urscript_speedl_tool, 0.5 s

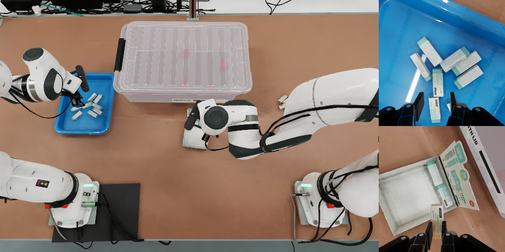R 84 939 336, 4 96 26, 45 -25 86, 18. L -532 976 489, 1 100 -1, 39 -1 -92, 42. Camera 1040, -1 94 35, 100 1 0

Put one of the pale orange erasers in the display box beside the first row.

speedl(in_tool([0.024, -0.009, 0.020, -0.27, 0.07, -0.26]), a=5) # right
rq_move(255) # right
speedl(in_tool([0.000, 0.000, 0.000, 0.00, 0.00, 0.00]), a=5) # left
rq_move(135) # left
